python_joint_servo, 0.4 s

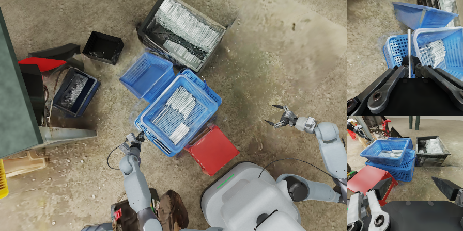R joints -134 51 108 122 52 -35 -51, 296 -447 520, 74 32 -60, 38 -93 -3, 101. L joints 138 51 -75 -62 -139 39 8, 691 228 393, 38 -44 -81, -11 -89 44, 8. Camera 573 59 1728, 6 -4 -100, -63 -78 0
right.servo_j([-2.336, 0.897, 1.892, 2.132, 0.911, -0.603, -0.898])
right.gripper.move(0.101)
left.servo_j([2.410, 0.891, -1.307, -1.090, -2.424, 0.677, 0.146])
left.gripper.move(0.008)

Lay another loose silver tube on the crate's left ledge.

left.servo_j([2.641, 0.976, -1.326, -0.972, -2.650, 0.530, 0.052])
left.gripper.move(0.000)
